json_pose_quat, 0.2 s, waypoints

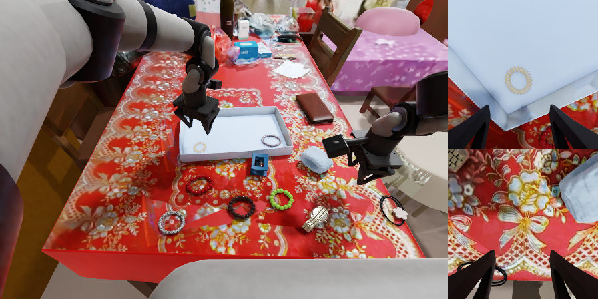R 397 -260 68, 2 1 -100, 100 1 2, 52. L 545 132 87, 5 -1 -100, -45 -89 -2, 56. Base. Camera 64 60 493, 70 0 -72, 0 -100 -1
{"right": {"position": [0.397, -0.260, 0.068], "rotation": [0.002, 0.705, 0.709, 0.012], "gripper": 0.052}, "left": {"position": [0.545, 0.132, 0.087], "rotation": [0.004, -0.973, 0.231, -0.026], "gripper": 0.056}, "base": [0.000, 0.000, 0.000]}

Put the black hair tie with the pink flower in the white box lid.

{"right": {"position": [0.390, -0.271, 0.069], "rotation": [0.003, 0.691, 0.723, 0.015], "gripper": 0.053}, "left": {"rotation": [0.004, -0.973, 0.231, -0.027]}, "base": [0.000, 0.000, -0.002]}
